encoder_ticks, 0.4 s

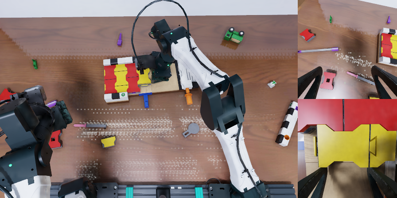R joints 27 146 131 -68 -21 -69, 441 32 44, -4 37 -93, 99 11 0, 63. L joints 18 48 45 -42 0 0, 245 339 212, 68 25 -69, 33 -94 -1, 80. Camera 54 30 794, 35 2 -93, 0 -100 -2
2359,3711,3544,1277,1813,1265,63,2256,2595,2563,1571,2051,2051,80

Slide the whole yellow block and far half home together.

2344,3692,3521,1280,1824,1251,62,2256,2595,2563,1571,2051,2051,80
